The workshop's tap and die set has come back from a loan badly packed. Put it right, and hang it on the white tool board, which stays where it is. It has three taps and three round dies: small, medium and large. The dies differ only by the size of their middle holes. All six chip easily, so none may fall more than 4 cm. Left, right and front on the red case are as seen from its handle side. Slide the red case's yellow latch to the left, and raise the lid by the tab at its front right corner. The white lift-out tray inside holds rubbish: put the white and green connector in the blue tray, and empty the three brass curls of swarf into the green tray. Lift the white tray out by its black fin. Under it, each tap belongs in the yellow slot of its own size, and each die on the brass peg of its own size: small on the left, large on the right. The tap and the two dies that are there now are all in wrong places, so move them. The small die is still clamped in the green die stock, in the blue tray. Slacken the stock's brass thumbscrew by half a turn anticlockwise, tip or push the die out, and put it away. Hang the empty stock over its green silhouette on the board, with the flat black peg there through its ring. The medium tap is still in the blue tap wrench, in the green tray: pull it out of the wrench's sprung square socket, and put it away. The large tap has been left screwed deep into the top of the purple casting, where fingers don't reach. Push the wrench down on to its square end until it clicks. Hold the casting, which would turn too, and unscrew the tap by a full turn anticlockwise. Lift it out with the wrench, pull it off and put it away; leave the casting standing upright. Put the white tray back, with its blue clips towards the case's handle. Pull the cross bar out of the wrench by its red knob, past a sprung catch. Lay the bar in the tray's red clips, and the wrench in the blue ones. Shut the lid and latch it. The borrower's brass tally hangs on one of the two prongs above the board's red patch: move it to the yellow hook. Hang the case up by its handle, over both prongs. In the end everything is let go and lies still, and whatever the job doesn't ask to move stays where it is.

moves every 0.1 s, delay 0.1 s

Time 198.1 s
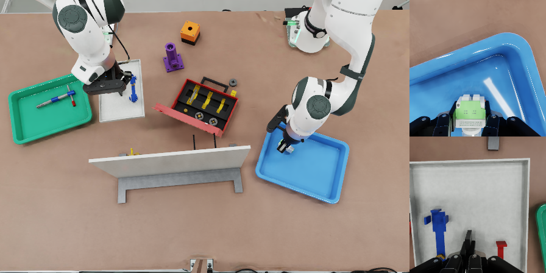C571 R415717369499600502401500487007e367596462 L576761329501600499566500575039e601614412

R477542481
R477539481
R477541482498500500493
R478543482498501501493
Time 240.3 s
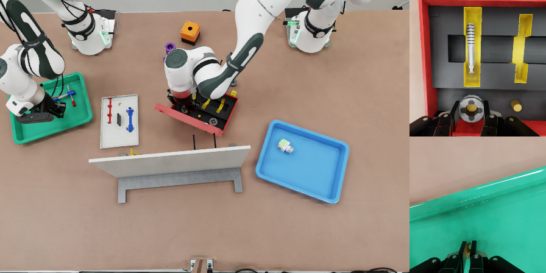C571 R337760363500600500400500491010e350601431 L473759369500600498592499460036e568634416

L501501503502502500490
L501501503
L501501503
R501498501 L500500503
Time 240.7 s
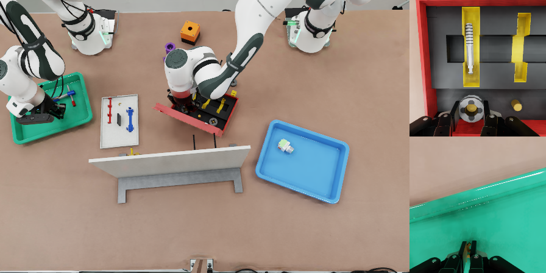C571 R336760363500600500400500490010e350602430 L474760369500600498591499458036e568634416

R501498501 L500500502
R501498501 L500499502
R501498501 L500499502
R501498501 L500499502
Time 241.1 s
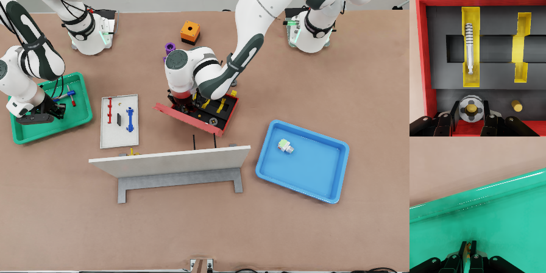C571 R336760363500600500400500490010e350602430 L474760369500600499591500458036e568634415

R501498501 L500499502
R501498501 L500499502
R501498501 L500499502
R501498501
